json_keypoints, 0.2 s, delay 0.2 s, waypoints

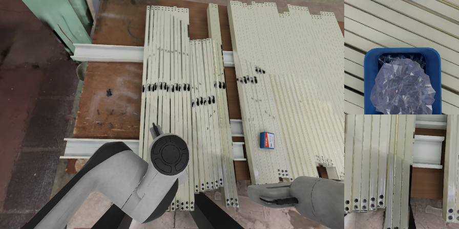R 324 -302 306, -1 2 -100, 3 -100 -2, 78. L 426 9 206, -1 0 -100, -93 -37 1, 78. Camera 427 31 741, 27 -10 -96, -3 -100 9
{"right": {"points": [325.0, -303.5, 426.0, 322.3, -252.6, 306.8, 324.8, -350.6, 305.3]}, "left": {"points": [426.3, 10.0, 325.5, 380.3, -8.8, 205.9, 470.9, 27.6, 205.2]}}

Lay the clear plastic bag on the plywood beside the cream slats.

{"left": {"points": [429.6, -3.3, 299.5, 384.1, -21.3, 179.6, 474.4, 15.9, 179.5]}}
